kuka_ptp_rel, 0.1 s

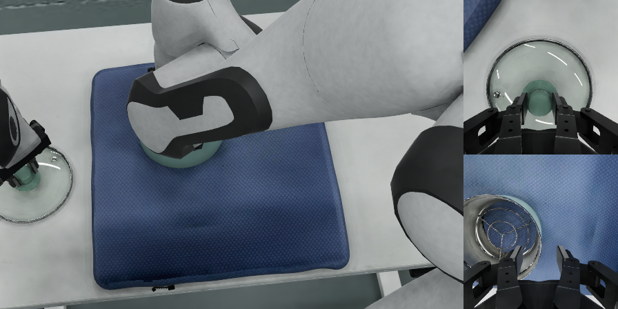R joints 12 -4 22 -146 5 146 72, 384 12 164, 4 6 -100, -100 -6 -4, 42. L joints -1 8 8 -154 -3 162 105, 406 304 48, 0 0 -100, -64 77 0, 29. Camera -121 7 984, 48 -6 -87, -13 -99 0

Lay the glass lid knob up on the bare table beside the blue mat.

R: GRIP(42.0)
L: GRIP(5.3)
